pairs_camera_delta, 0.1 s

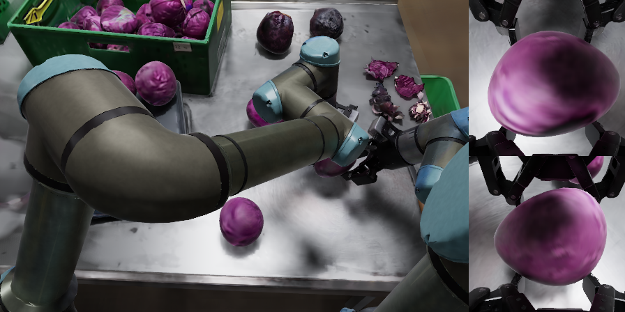R 294 24 918, -45 24 86, 51 -72 47, 70. L 216 -12 943, 16 62 77, -51 72 -47, 81. Camera 859, -3 -56 -83

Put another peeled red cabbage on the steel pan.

R: position x=-18 y=-8 z=-4 rotation rx=+0.4 ry=-0.8 rz=-0.4 grip=-1 | L: position x=-12 y=-5 z=-7 rotation rx=+0.0 ry=+0.5 rz=-0.7 grip=-1
